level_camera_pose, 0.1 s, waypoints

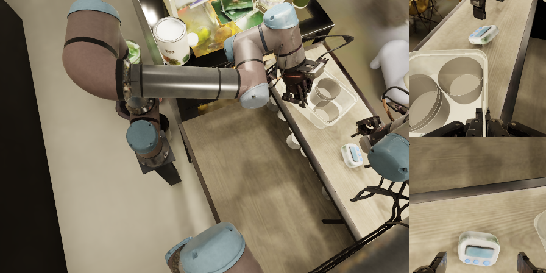R 461 660 186, 6 100 6, -22 -5 97, 87. L 325 691 356, 46 81 -38, -72 8 -69, 4. Camera 1056, 0 94 33, 100 0 0
R615665296506600506478495597087 L581673339546581462428508431004

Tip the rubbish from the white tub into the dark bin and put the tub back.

R615665296506600507478494597088 L581666339546581463428509431000
